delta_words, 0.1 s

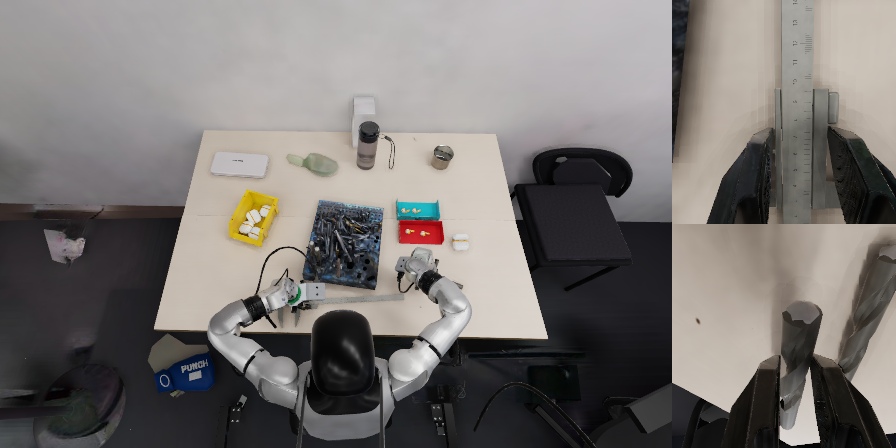R 278 1032 314, 28 95 -13, 43 0 90, 16. L -93 1061 265, 36 93 2, 5 0 -100, 29. Camera 1076, -1 89 45, 100 1 0

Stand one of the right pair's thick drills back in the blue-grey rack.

R left 20 up 50 away 7 tipaway 8 cw 2 tipleft 11 close 16 L right 0 tipaway 0 close 29
